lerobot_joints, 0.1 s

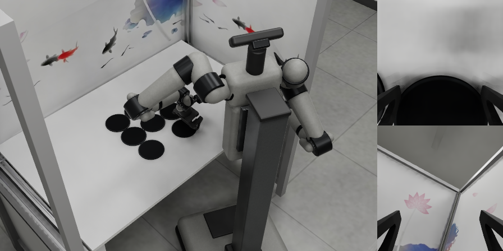R joints 54 28 11 -140 -3 -77 -3, 253 -161 362, 35 35 87, 8 -94 34, 90. L joints -18 61 -59 -126 18 52 -13, 338 126 16, 12 -27 -95, -91 -42 0, 90. Torso joints 640. Base. Camera -1105 596 1573, 66 -21 -72, -30 -95 0
{"right_j1.pos": 54.0, "right_j2.pos": 28.5, "right_j3.pos": 11.3, "right_j4.pos": -139.8, "right_j5.pos": -2.8, "right_j6.pos": -77.5, "right_j7.pos": -2.6, "right_grip.pos": 100, "left_j1.pos": -17.8, "left_j2.pos": 61.3, "left_j3.pos": -59.3, "left_j4.pos": -126.0, "left_j5.pos": 18.3, "left_j6.pos": 52.1, "left_j7.pos": -13.2, "left_grip.pos": 100, "t1.pos": 640.0, "forward.pos": 0.0, "left.pos": 0.0, "turn_left.pos": 0.0}

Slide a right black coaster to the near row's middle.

{"right_j1.pos": 54.0, "right_j2.pos": 28.5, "right_j3.pos": 11.3, "right_j4.pos": -139.8, "right_j5.pos": -2.8, "right_j6.pos": -77.5, "right_j7.pos": -2.6, "right_grip.pos": 99, "left_j1.pos": -18.2, "left_j2.pos": 64.6, "left_j3.pos": -60.1, "left_j4.pos": -126.4, "left_j5.pos": 17.1, "left_j6.pos": 49.1, "left_j7.pos": -14.9, "left_grip.pos": 99, "t1.pos": 640.0, "forward.pos": 0.0, "left.pos": 0.0, "turn_left.pos": 0.0}
